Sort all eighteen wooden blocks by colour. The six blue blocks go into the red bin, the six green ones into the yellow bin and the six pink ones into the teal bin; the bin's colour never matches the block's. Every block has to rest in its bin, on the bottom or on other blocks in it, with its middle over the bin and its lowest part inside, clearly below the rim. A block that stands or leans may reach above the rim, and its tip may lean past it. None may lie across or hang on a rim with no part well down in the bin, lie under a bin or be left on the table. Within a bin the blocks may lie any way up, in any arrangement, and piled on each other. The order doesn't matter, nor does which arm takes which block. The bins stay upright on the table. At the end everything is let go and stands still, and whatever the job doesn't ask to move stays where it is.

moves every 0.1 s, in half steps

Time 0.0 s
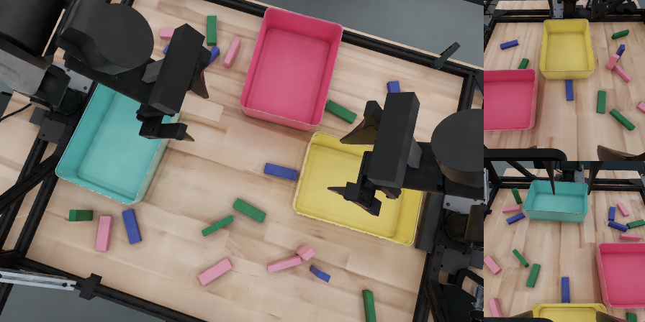C580 R535621268428566522528499596075 L482624287571568480472501404073

R523508513501508502500 L501514477501506502500
R547514527502514506500 L500530454499512503500
R566534539498522501493 L505536431496510508495
R574564541492526490493 L506548422493506517495
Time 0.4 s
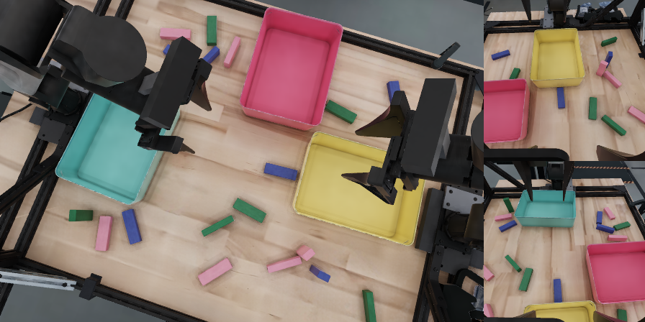C580 R541619273426561529536499593067 L483623280571565474466499406069

R569582543487530481484 L506566422490494528486
R566590541484532476486 L510562421487484532491
R568588541482534477492 L508558422485476532492
R570588540480536477505 L507560424488470533500
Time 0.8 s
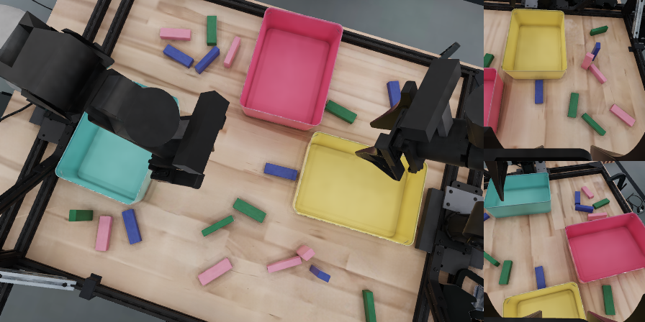C580 R550627281436568536551502586050 L484631267563573472470489405056

R569592538479536475500 L505566427490468535500
R569594536477536474500 L505568427492466534500
R568598534477536474500 L503568427494464534500
R571602536474538473500 L503568427495464531500
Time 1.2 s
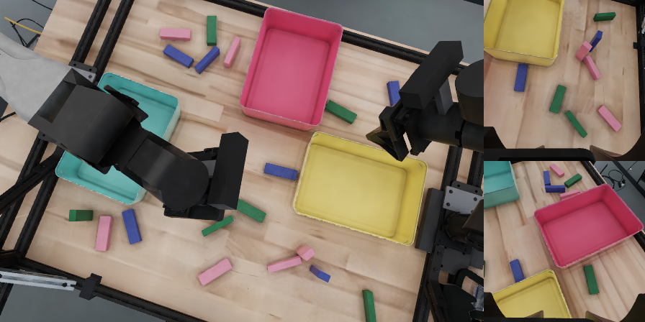C580 R559636289449575542566504575049 L485638255553581477485482403055

R575600534475540475500 L503568425497462528500
R575594534475542477500 L503570427499462528500
R575590536474542479500 L501572428501460527500
R574586539475544481500 L501574428502460525500
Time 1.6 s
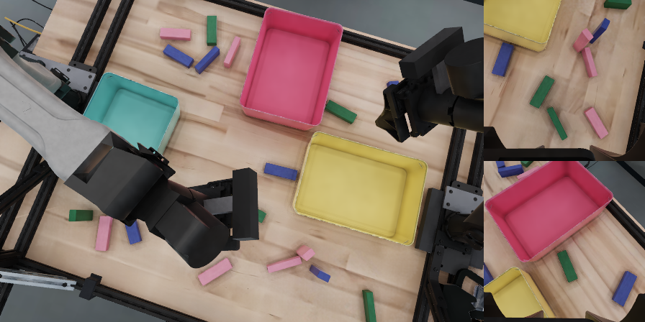C580 R569645297464582544581505558049 L485646242545588483503480402055

R573586537475544483500 L500576429503458522500
R571586536475542483500 L500576429504458520500
R568582539476540485500 L498578429506458519500
R562576543477540487500 L498580429508458516500
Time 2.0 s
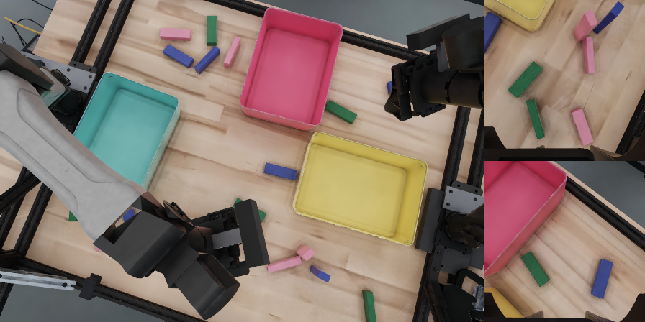C580 R578654306479588542592504538049 L485654230538592492523482404055

R559572546479540488500 L495582432509458514500
R554568550480538490500 L493584435511458513500
R547562552482534491500 L492582444511462509500
R540556550485530492500 L493580452510468505500
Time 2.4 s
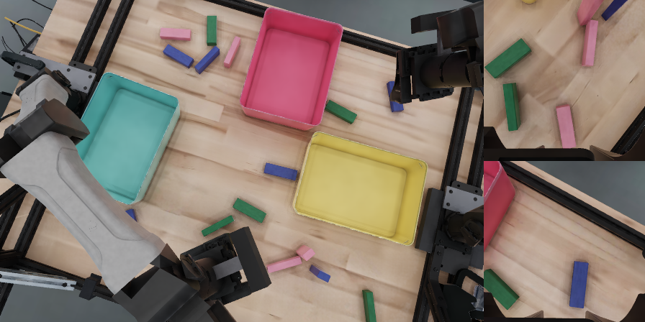C580 R586664314490593536598503519049 L484662219533594502539488409055

R526542529490522495500 L493564473508476504500
R518542517490516495500 L498560494510480505500
R515544512490512495500 L503560509510484505500
R511540509490508495500 L504558511510488505500
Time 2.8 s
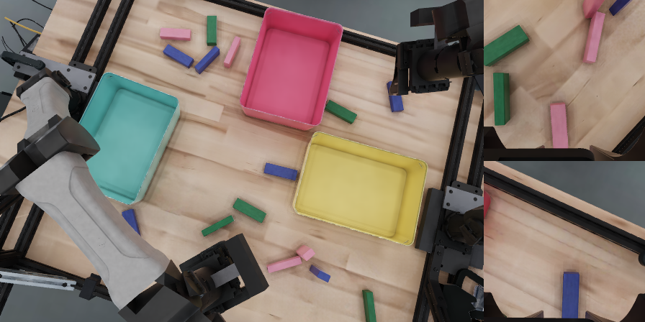C580 R589669318494594534599502512049 L484666216532594505547488412055

R512540498490506495500 L499562515513490506500
R510536492492504494500 L497564518513492506500
R510532491492504496500 L497560518513494506500
R510532486490504495500 L497554518511494507500
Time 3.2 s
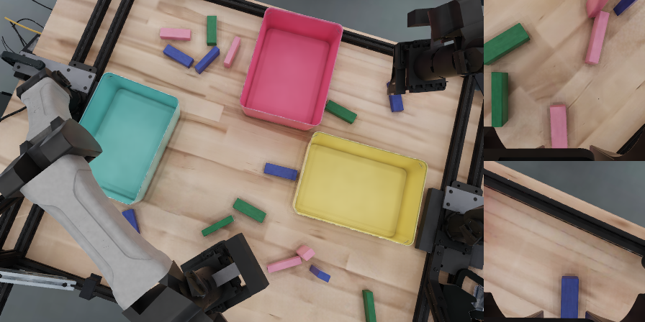C580 R589670319494594533599502511049 L484668216532594506548489413055

R512530485490504495500 L493556517513496506500
R512532485490504495500 L493556517513496506500
R510530486492504494500 L493558517513496508500
R510530486492504494500 L494558519513496508500
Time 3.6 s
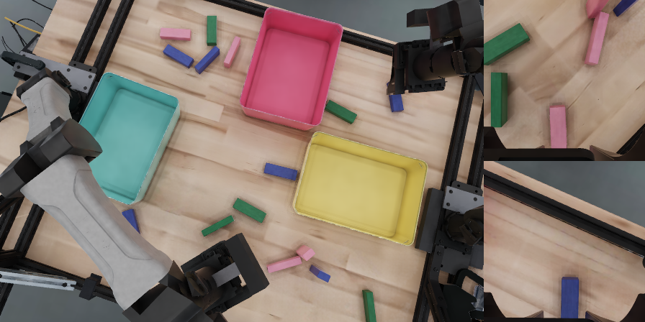C580 R588671319494594533599502511049 L484668216533594506549489413055

R512530485490504495500 L493558517511496509500
R511532484490502495500 L493554517511496507500
R511532484490502495500 L493554517511496507500
R512534485490502495500 L494558519511496509500
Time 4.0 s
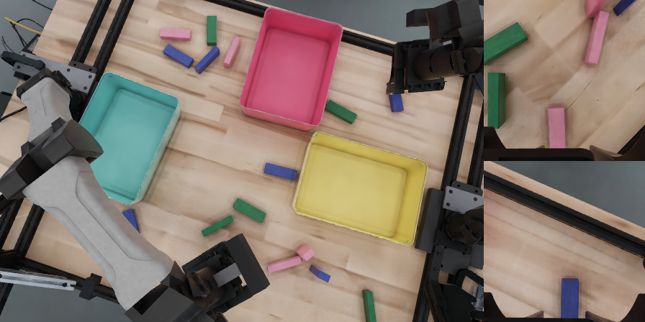C580 R588671320495594534599502511049 L485669216533594505549488414055

R512536485490502495500 L493562523513496508500
R512542485490504495500 L495566523513496508500
R512544485490504495500 L495570525513494508500
R513548483488504496500 L494572527514494510500
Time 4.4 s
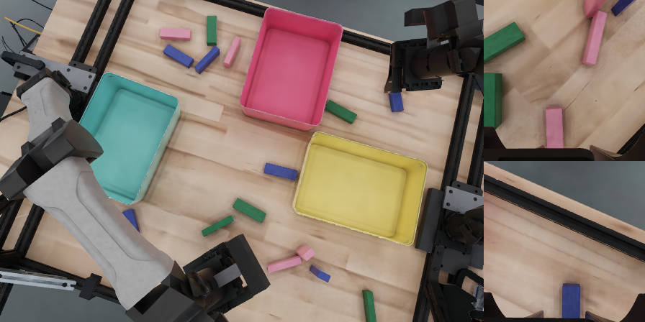C580 R588673321494594535599502511049 L485669215534594505549487414055

R515548480487504494500 L495574529514494510500
R516542478487504494500 L494570527514496510500
R517538475487504494500 L492566528514496510500
R517534475487504494500 L493564530516496510500
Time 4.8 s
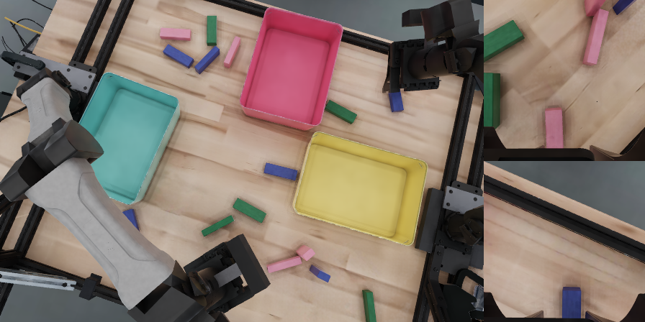C580 R588674322494594534599502510049 L485670215534594505549487414055

R517534475487504494500 L493562530514496510500
R517534475487504494500 L493562530514496510500
R515530476490502495500 L494554525513496508500
R511520482492502496500 L497534516508496506500
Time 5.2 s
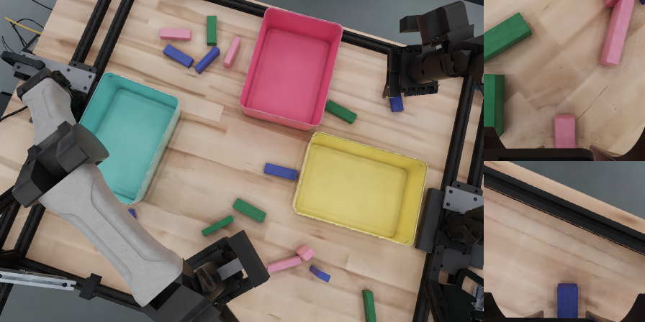C580 R589678319497595530600501509049 L485678218529595511550494414055

R506508492 L500508506
L500494500
L500494500
L500494500
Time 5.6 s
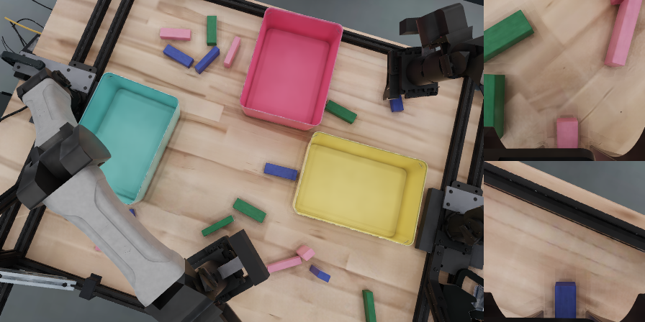C580 R590678319497596529600500509049 L485679218529595511551495414055

R499500498500500500473 L500496500500500500467
R499500498500500500473 L500500500500500500467
R499500498500500500478 L500500500500500500472
R499500498500498500492 L500498500500500500491
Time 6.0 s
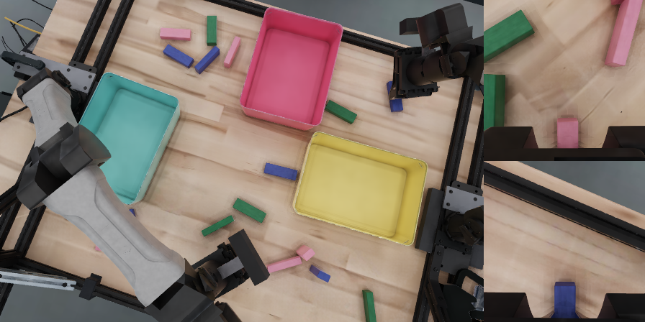C580 R590678319497596529600500508021 L485679219529595511551495414022

R494486508505498503492 L503478491496500495491
R487470519510498505493 L506456479491502490492
R487442519512498504480 L497426478489504491479
R485412520514496504490 L488396477489508491490
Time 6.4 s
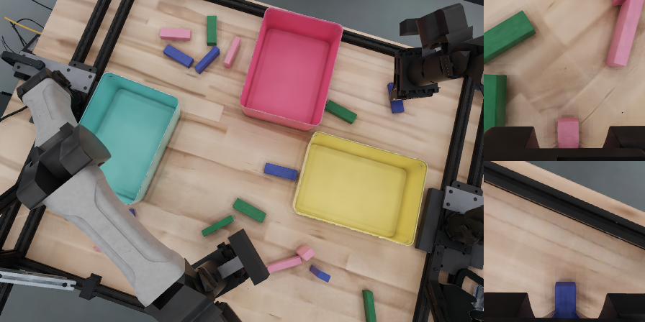C580 R590677317498596527600499508020 L484679220528595513551497414021

R467388528514490504490 L474384485489514493490
R448374547517482507490 L469376489487518492490
R444392546517480507490 L465388490489520493490
R430412538515474506490 L447396505492528496490
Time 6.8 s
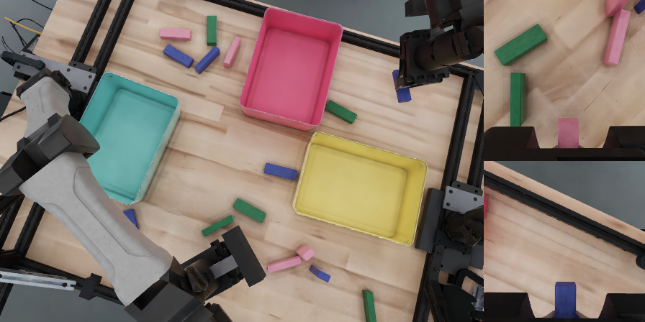C580 R587664320497596528599499512020 L481668221529595512548496413021

R420426531508470506490 L435408513493534498490
R406436535508466504490 L427414526496540499490
R401446539506464504490 L425412529491542499490
R400458535506464504490 L425418533491542497490
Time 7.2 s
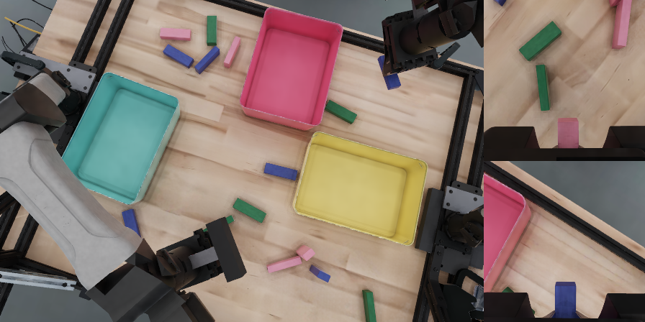C580 R575656325494596528597498526020 L472661229529595510536498407021

R398462536506464506490 L424428538491542497490
R395466533506466506490 L424438544491542499490
R394470531504466507490 L425448546491542499490
R394474529504466507490 L426454550493542498490
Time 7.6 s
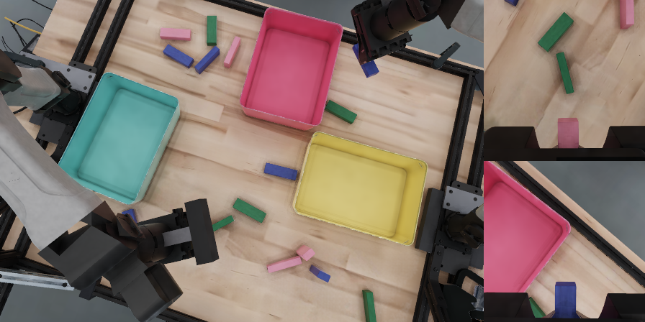C580 R561654330490596528592498539020 L462656239530595505521498402021

R394476529504466507490 L428458551493542498490
R393482527504468505490 L428462551492542496490
R391488527503468508490 L431466552491540497490
R396508524503470508490 L432472554492540496490
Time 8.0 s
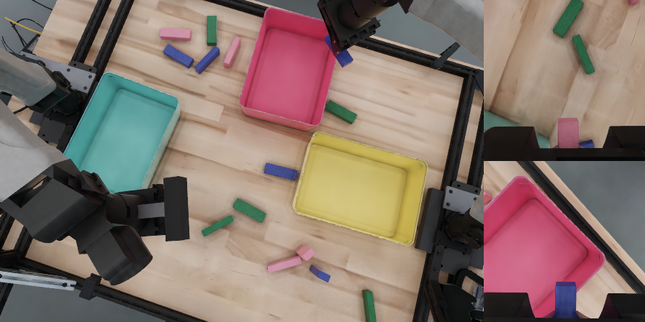C580 R547654335487596526586498550020 L452654250530595500506498400021

R404524521503470508490 L433476554492540496490
R430544506499474504490 L435484553492542496490
R448558496496476501490 L435490551492542496490
R464556493496480501490 L434500549494544496490
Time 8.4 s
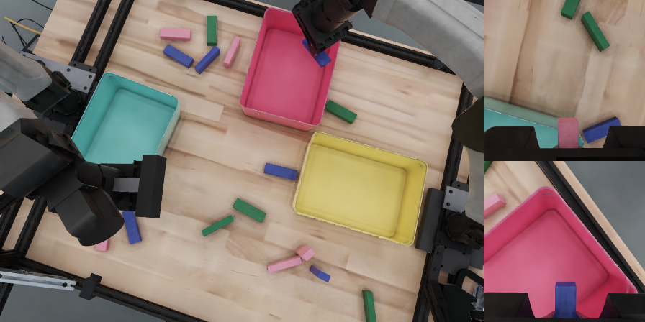C580 R539662338485596525582498558020 L443655262531595496491498400021

R475558487496482501490 L434506549494544496490
R482554483496486499490 L436518542494546496490
R483550480494486500490 L437526540494546496490
R482538483496488501490 L442538530494548496490
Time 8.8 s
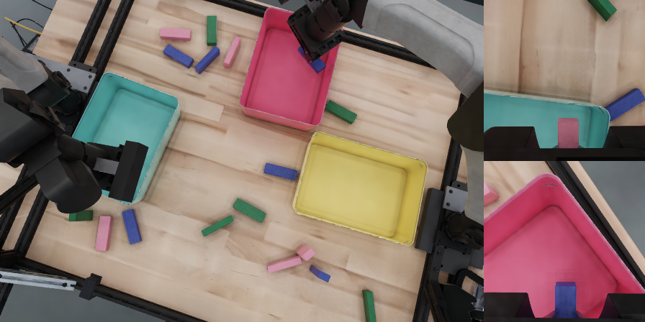C580 R539670338485596524580498560020 L434661271532594491474499403021

R480532483497488503490 L449542523494546496490
R482524483496488501490 L463526508494538496490
R480520485497490503490 L469522502495532497490
R479518488499490503490 L477522493492530496490
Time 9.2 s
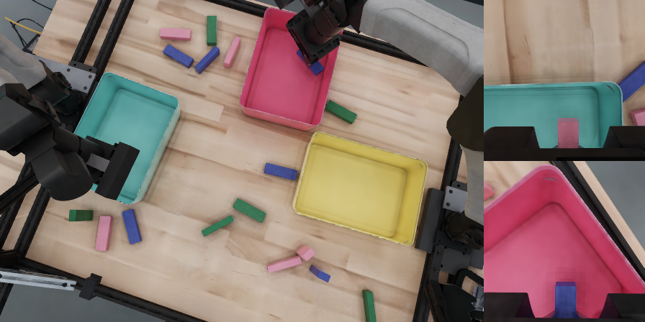C580 R539673338484596524580498560020 L429668274531594486461500408021

R480518485497490503490 L479516494493524498490
R481518487497490503490 L480516496494522500490
R482518491499490503490 L484512490493520498490
R482516491499492503490 L484506490493518498490
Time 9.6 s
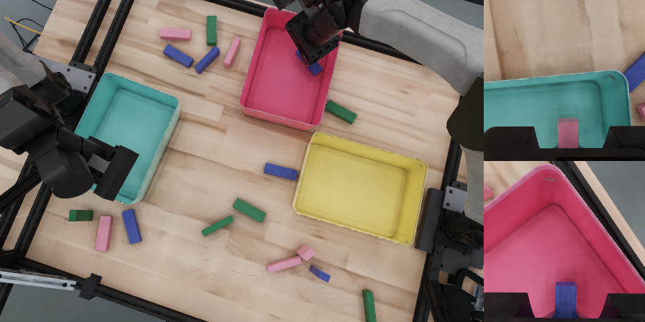C580 R538674339484596525580498560020 L427672276530594485456500410021

R484516490497492503490 L484506490494516500490
R484514490497492503490 L486506490493514498490
R484514490496492501490 L487502487494514500490
R486512490496492501490 L488504489494512500490
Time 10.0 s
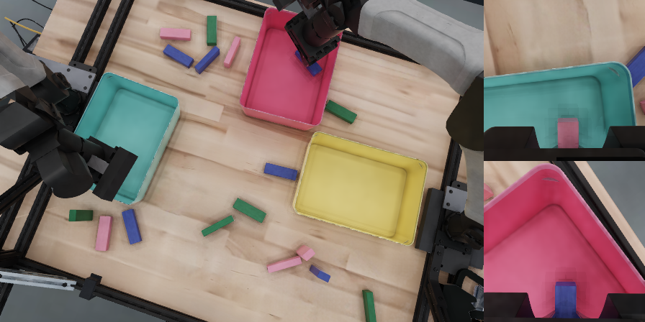C580 R538675339483596525580498560020 L427674276530594485454501411021

R486512490498492501490 L491506486494512500490
R485506492499492503490 L488512489496512501490
R485504492499492503490 L487512492499512503490
R486506490499492503490 L487508492499512503490
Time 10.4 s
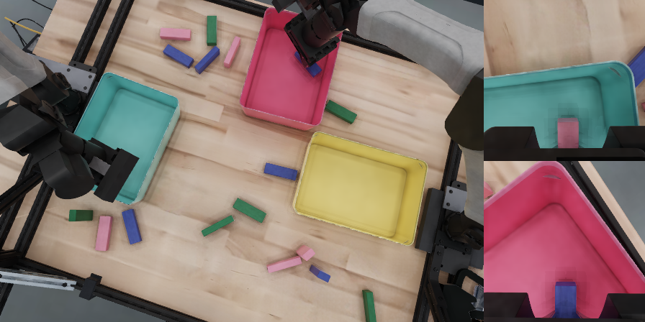C580 R538676338483596524579499561020 L427676275530594485453501412021

R487504492499494503490 L489502491496512501490
R491504492 L490498489494510502490
R496504495 L491498490496510501490
L492498490496510501490
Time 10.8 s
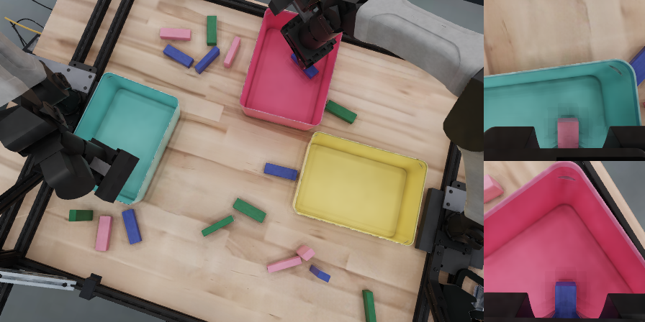C580 R536676337481595523577500563020 L426677275530594485453501412021

L492496490494510502490
L493496492496508501490
L494498494496506501490
L496498495
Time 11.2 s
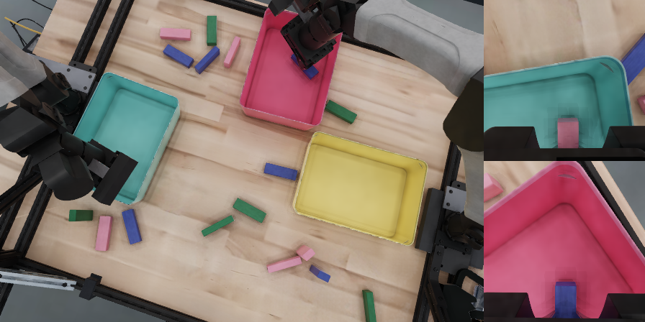C580 R536676337481596523577500563020 L425677275528594483450499414021

L499496496
L501496497
L501496497
hold
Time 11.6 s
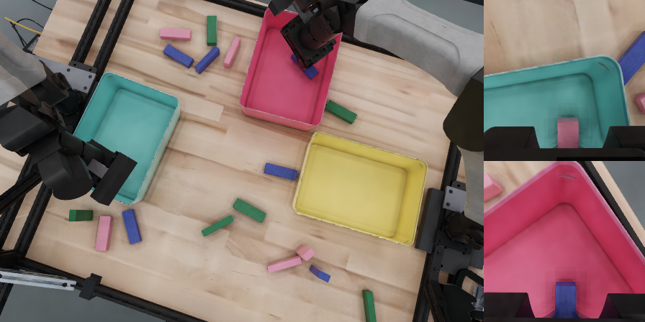C580 R536676337481596523577500563020 L425676274528594482449498414021

hold
hold
R496474508506500504519 L510486491494498496518
R490448514509500508519 L517474482489498491518
R496422506509500508518 L523452482491496492517
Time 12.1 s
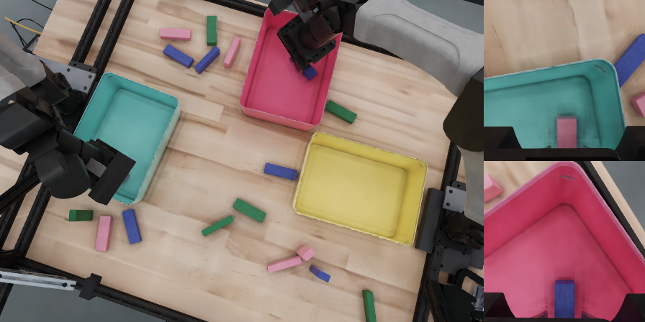C580 R536676337482596523577500563039 L425675274529593480449497414039

R502396499511500509500 L529434484494494496500
R515376489512494511505 L541408472502504499505
R524356477513490513506 L553390457507516502506
R538360462513484515508 L551402437509530503509
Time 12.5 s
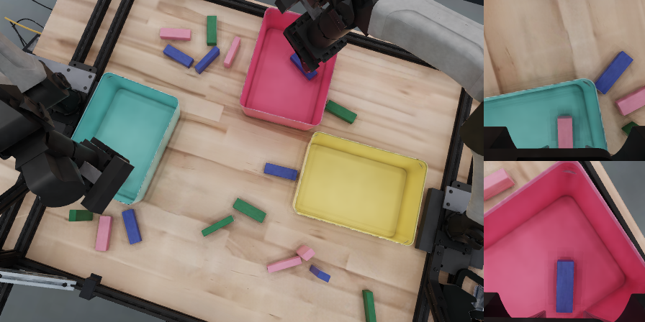C580 R540666333481596522576500565045 L430661270527595482445500416044

R544380456514482516506 L542424429509540503505
R550418448513480515500 L532450424509544503500
R553444443513480515500 L528462419510548505500
R558464439513480513500 L524482412508550506500
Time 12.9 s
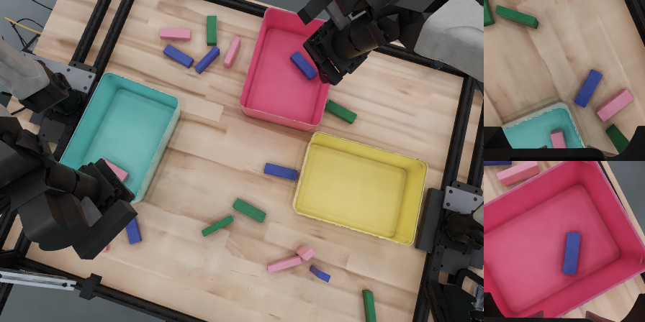C580 R547659322474594523569501573050 L435653258520596482429502430048

R560474438513480513500 L523496410508550506500
R555482444513480515500 L518524420508548506500
R554490446515480514500 L515544432508546506500
R546508455515480514500 L508564460511540507500
